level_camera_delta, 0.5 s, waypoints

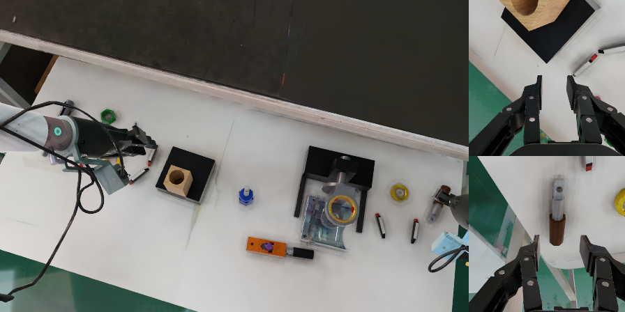R 505 867 210, 23 91 36, -84 0 54, 45. L -203 809 324, 41 87 26, -83 48 -29, 29. Camera 931, 0 94 35, 100 0 0

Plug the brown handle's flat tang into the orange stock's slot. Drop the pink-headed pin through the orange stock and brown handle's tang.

R501505502 L423567568529526538499
